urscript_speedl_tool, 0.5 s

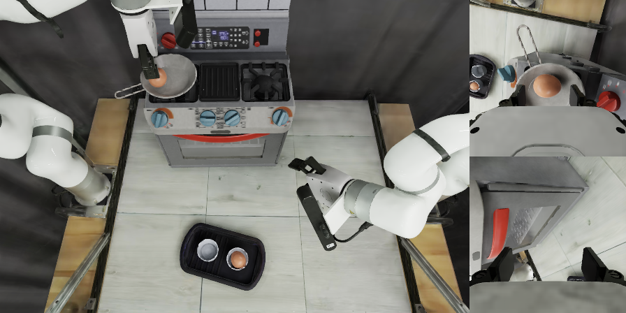R 171 724 289, -53 65 54, 46 76 -46, 81. L -187 539 491, -3 100 -1, -15 1 99, 65. Camera 984, 1 90 43, 100 -1 0

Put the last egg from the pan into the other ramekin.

speedl(in_tool([0.000, 0.000, 0.000, 0.00, 0.00, 0.00]), a=5) # right
rq_move(21) # right
speedl(in_tool([-0.001, 0.000, 0.042, 0.00, 0.00, 0.00]), a=5) # left
rq_move(67) # left
